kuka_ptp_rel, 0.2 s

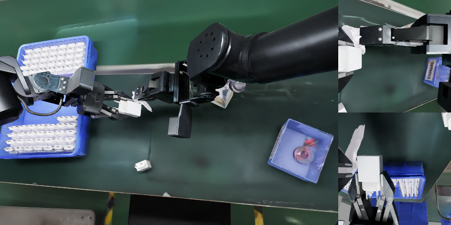R joints 80 -143 -39 -106 23 -13 -19, 367 2 185, 3 87 -49, -1 49 87, 9. L joints -52 57 -74 -128 41 43 -31, 332 44 178, -1 -67 -74, -100 1 0, 36. Camera 160 -194 715, 28 20 -94, 5 -98 -19

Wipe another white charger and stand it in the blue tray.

R: PTP_REL {A1 -0.25, A2 1.04, A3 0.55, A4 -2.81, A5 0.77, A6 1.47, A7 0.62}
R: GRIP(0.0)
L: PTP_REL {A1 0.01, A2 0.08, A3 -0.05, A4 -0.12, A5 0.05, A6 0.01, A7 0.09}
L: GRIP(0.0)
